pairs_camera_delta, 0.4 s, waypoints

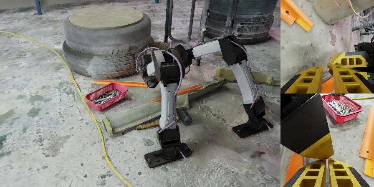R 124 -79 1329, -80 60 1, -37 -51 78, 3. L 102 -79 1315, 37 5 93, 61 -77 -20, 15. Camera 788, 0 -83 -56

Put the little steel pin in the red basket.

R: position x=+0 y=+0 z=+0 rotation rx=+0.1 ry=+0.1 rz=+0.0 grip=-3 | L: position x=-1 y=+0 z=+1 rotation rx=+0.0 ry=+0.1 rz=-0.1 grip=-15
